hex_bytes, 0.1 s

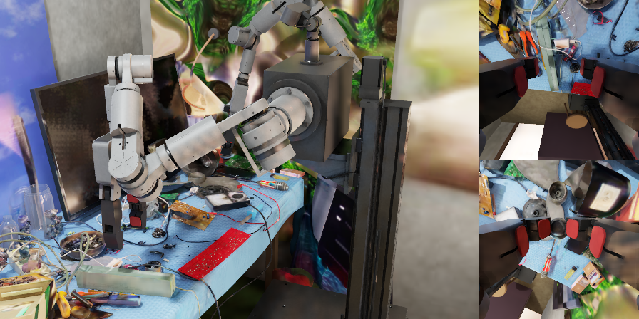R -56 734 2103, -24 97 -8, -1 8 100, 8. L -307 715 1377, 1 100 -2, 37 1 93, 106. Camera 866, 0 34 94, 100 0 0

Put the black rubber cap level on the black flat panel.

7D782C7FC7EA7F4848FF6800800800800800800000
